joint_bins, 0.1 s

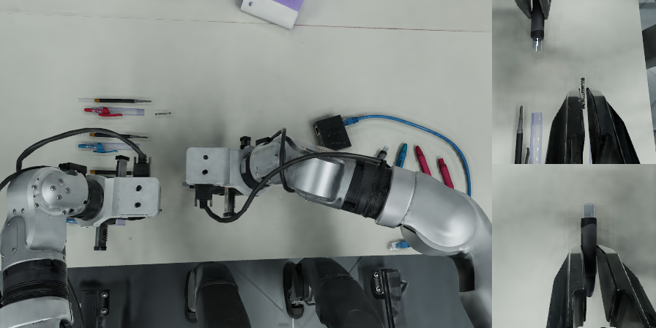R joints -100 7 86 42 69 44 27, 243 178 33, -4 50 -86, 100 3 -3, 10. L joints -13 81 -18 21 -31 -22 -83, 200 261 48, 0 -62 -78, -100 -2 2, 4. Camera 133 212 701, 21 -13 -97, 3 -99 14

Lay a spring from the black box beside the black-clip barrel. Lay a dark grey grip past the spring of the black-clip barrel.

130 129 129 130 127 126 129 0 128 128 127 128 128 128 129 0
